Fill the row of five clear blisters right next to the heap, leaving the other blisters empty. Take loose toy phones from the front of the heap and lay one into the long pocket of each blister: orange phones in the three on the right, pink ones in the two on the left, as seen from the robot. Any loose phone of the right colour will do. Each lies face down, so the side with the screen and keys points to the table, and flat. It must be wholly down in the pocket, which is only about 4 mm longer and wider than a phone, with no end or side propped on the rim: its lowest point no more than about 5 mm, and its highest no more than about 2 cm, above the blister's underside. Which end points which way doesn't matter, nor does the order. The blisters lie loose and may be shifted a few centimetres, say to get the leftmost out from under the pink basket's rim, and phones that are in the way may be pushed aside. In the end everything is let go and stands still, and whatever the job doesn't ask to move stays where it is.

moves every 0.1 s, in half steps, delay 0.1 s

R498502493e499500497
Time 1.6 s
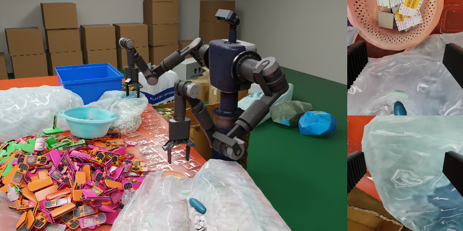C520 R439665787501600502414500552075e468642823 L506676586498600500594502534074e551657600

R491502478497498501500e498496493 L495496496
R483506452494494504500e497496484 L495496496
R478510424492490506500e494494475
R476514398490486505500e493492466
R478518376487486506500e494490458
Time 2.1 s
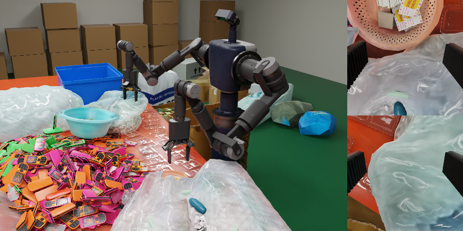C520 R434668770498600496411500545075e468641818 L506676586498600500594502534074e551657600

R485520357485484505500e493488453
R492522340483482507500e495484447
R499522328483484507500e495482443
R510524319483484507500e495478441
R523524315481484506500e496474439
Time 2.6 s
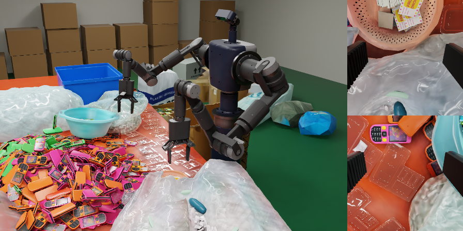C520 R432675727493597479405500532075e467638805 L506676586498600500594502534074e551657600

R531526320481486506500e498472440
R536528326483488507500e498470438
R539528334485488507500e500466439
R542528345485490507500e502464439
R539526359484492509500e502464446
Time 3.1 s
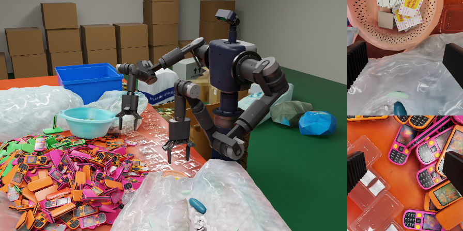C520 R442684680491591461402499522075e467631790 L506676586498600500594502534074e551657600

R533524376486494510500e503464448
R526522390488496511500e505464451
R517518402488496511500e505464455
R510514419488496511500e505466461
R502510433490498511500e505470468
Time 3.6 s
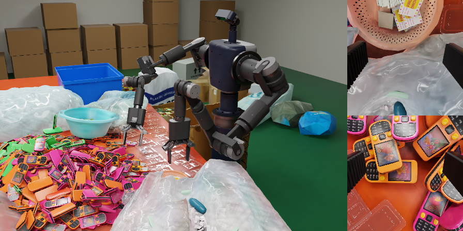C520 R448690651485584448402494518075e469623778 L506676586498600500594502534074e551657600

R498504446492500512500e506472470
R496500456492500510500e504476478
R495498471494498506500e503482484
R495498485e501490492
R492498497e499494496
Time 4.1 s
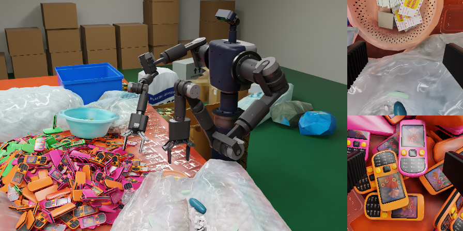C520 R449691641480579442402489518075e470618772 L506676586498600500594502534074e551657600

R494496500
R493496502
R495496502
R495496502
R495496502
R496496501
hold
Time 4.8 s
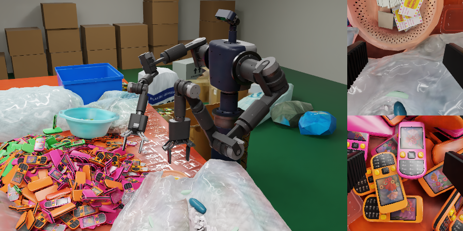C520 R448691641480579442402488518075e470618771 L506676586498600500594502534074e551657600

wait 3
R498508495501502503485 L499500502500500500488
R493516489501502503485 L500500500500500500488
R496518486502500501489 L500500500500500500491
R495518485
R495516483501500503500
